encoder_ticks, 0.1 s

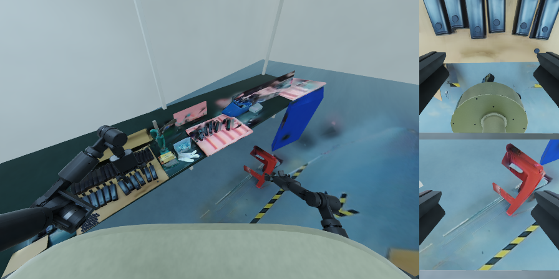R joints -99 77 100 -99 24 44 -14, 608 -411 50, 76 1 -65, 2 -100 1, 78. L joints -123 -76 121 -86 -28 108 -68, 541 420 127, 0 1 -100, 62 -78 -1, 77. Torso joints 185. Base. Camera 116 -1 820, 73 0 -68, 0 -100 0
922,2919,3191,921,2323,2548,1894,78,647,1188,3423,1072,1727,3275,1271,77,185,0,0,2048

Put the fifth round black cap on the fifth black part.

done
